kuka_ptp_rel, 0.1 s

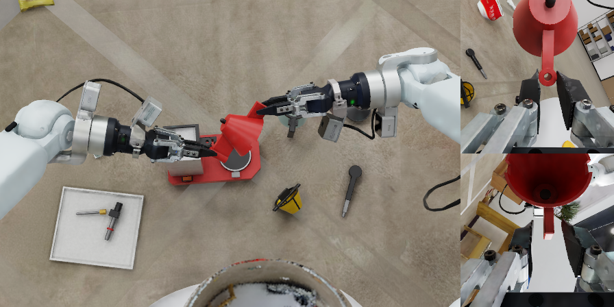R joints 8 47 -86 61 -72 6 79, 451 -72 377, -7 100 0, -59 -4 81, 26. L joints -1 -44 68 -72 -87 20 65, 393 25 339, -21 -96 -21, -59 -4 80, 16. Camera 102 24 1435, 25 -3 -97, -11 -99 0

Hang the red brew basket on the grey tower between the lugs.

R: PTP_REL {A1 -0.68, A2 -0.16, A3 1.35, A4 -0.03, A5 -0.93, A6 0.51, A7 -0.11}
R: GRIP(22.4)
L: GRIP(0.0)
